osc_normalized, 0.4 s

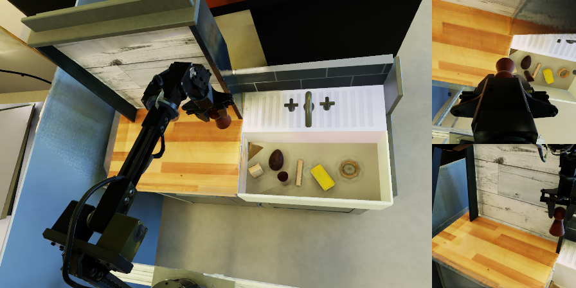R 382 -42 271, 1 0 -100, 24 -97 0, 30. Camera 161 -243 792, 27 33 -91, 14 -94 -30

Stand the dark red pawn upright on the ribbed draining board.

[0.117, -0.325, -0.071, 0.000, -0.004, -0.120, 1.00]
